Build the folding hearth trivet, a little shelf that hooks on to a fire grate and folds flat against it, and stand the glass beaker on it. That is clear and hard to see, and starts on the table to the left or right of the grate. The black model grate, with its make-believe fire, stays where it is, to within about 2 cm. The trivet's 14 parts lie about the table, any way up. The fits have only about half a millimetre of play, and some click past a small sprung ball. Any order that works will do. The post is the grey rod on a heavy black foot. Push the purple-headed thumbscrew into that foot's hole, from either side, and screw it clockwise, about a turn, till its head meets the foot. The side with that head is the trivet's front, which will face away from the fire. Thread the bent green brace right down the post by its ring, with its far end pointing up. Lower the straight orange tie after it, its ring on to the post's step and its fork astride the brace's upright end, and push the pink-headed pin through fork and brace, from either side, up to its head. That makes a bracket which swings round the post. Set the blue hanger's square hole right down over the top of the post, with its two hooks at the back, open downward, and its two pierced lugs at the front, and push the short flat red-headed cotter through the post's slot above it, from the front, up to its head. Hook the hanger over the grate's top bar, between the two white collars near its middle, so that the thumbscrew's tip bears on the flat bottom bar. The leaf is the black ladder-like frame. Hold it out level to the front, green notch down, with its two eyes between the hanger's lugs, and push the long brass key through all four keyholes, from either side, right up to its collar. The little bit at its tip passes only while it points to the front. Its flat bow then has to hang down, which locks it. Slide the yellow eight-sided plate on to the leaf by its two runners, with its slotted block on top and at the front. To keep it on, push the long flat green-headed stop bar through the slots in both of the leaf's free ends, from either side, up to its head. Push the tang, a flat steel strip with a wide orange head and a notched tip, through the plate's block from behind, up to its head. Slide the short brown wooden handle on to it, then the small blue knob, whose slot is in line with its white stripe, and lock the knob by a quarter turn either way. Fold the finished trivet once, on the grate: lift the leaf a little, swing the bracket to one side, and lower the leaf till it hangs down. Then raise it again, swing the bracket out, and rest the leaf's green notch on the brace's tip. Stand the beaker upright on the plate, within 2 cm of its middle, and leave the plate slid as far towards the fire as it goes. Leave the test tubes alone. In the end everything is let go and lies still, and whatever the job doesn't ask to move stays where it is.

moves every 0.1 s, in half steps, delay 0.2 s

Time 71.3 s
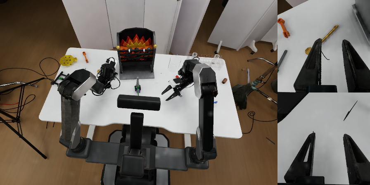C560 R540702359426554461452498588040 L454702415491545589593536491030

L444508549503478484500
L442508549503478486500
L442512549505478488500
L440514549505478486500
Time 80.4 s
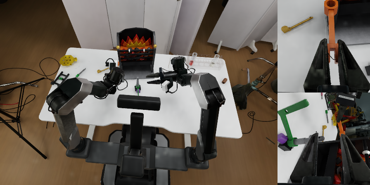C560 R514680376402520501481407533031 L474686392503549587600501496016

R485488509517500511500 L547474460500510498490
R479488510521500512500 L560466449500514498490
R486498503513500507500 L541472468502508498490
R486498505513498507500 L539474466502508498490
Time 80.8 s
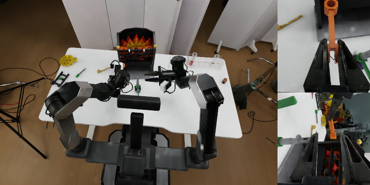C560 R511677377401513502488403520031 L484682384509549586599500489016

R487492507515500511500 L541476462500508500490
R485492507515500511500 L547474460500510498490
R486498505513498507500 L541476468502508498490
R492500503508498503500 L524484480
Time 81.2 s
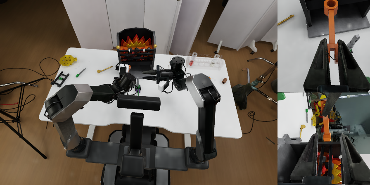C560 R508675379400506503494401510031 L491678377513550586599500484016

R492498503506500503500 L520488482500504498490
R492492505508500505500 L519490482
R492494503507500505500 L520490482500504500490
R494498505504500504500 L519492486
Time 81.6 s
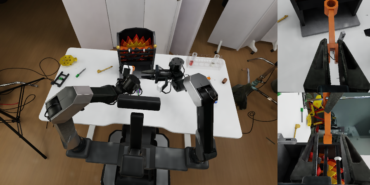C560 R507674379400503503497400505031 L494675374516550585598500482016

R494498503506500501500 L515492489502504500490
R494496503506500501500 L515494489
R494494503504500504500 L513494487
R496494502504500504500 L515494487500504498490
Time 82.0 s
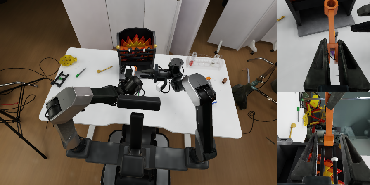C560 R506674380400502503498400502031 L496674372517549585598500480016

R496500502 L509496491
L506498495
L504498498
L504498498
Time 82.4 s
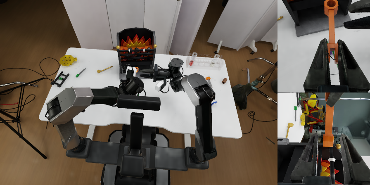C560 R506673380400500503500400500031 L498674371518549585598500479016

L504498498
L504498498
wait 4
R488500501
R476500500498500498500
R472500498
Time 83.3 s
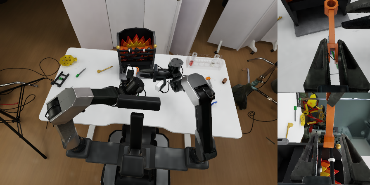C560 R505673381400500503500400499031 L498674371519549585598500479016

R480500498
R486500499
R486502499498500500500
R484502499
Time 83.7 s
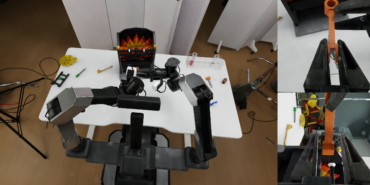C560 R500673380400501503500400501031 L498673371519549585598500479016

R484502499
R484502499
R490500501
R496502500
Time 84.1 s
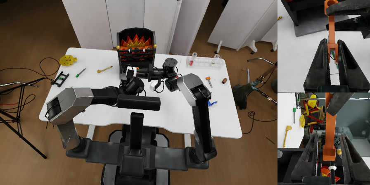C560 R498673380400500503500400501031 L498673371519549585598500479016

hold
R500502500498500500469
R500500500498500500469
R500500500500500500483
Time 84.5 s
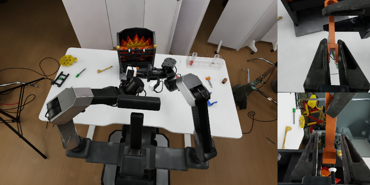C560 R497673380400500503500400501018 L498673371519549585598500479016

R500500500500500500490
R500500500500500500490
R500500500500500500490
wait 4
L500500500500500500517
L500500500500500500517
L494486478500500500514
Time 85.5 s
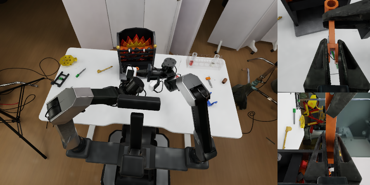C560 R497673380400500503500400501011 L498673371519549585598499479024

L490470455
R506512499500490500490 L484474455503512492513
R512524499502480500490 L483484469507522483512
R516540503502472500490 L472502480508526481520
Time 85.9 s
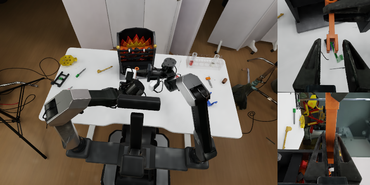C560 R497673380400500500500400501011 L498670365523548585597498476037

R518542504500472502490 L471508487508524481514
R513530507500482502490 L475506492505514488508
R507526505502490500490 L479504494503510490500
R504522502502492500490 L486502495503510490500
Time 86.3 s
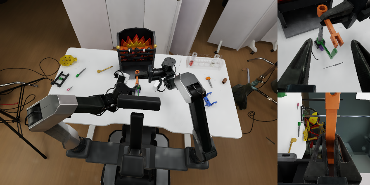C560 R499681379402500482500400501011 L494671361542541581591488459056

R504518502 L484504497503510492500
R504514504500496502490 L486504497503508494500
R506518501 L486502497503506494500
R504514502 L490504499
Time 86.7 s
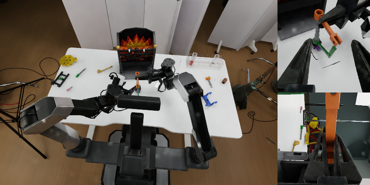C560 R500684379403500478500400501011 L493671360551536578586483452056

R504506502 L488502497501508494500
L488502495503514492500
L484502497503510492500
L488504501
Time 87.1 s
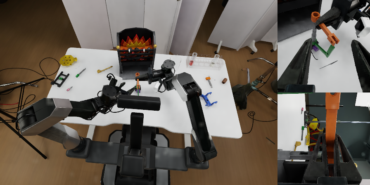C560 R500685379403499477501400500011 L492671358559532575581480445057

L492504503
L494502503
L496500500
L496500500
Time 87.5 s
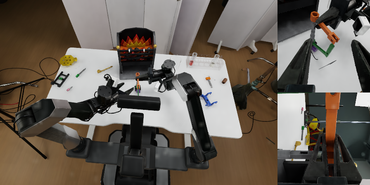C560 R500685380403499477501400500011 L491671358560530574580478444057

hold
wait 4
R498506498
R496512496500504500490
R494514497
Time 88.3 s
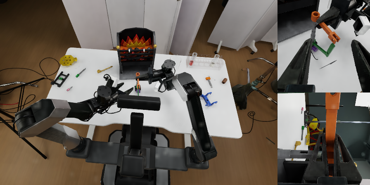C560 R500685380403499477501400500011 L491671358560530574580479444057

R496508496
R496502496
R496502496
R496500496
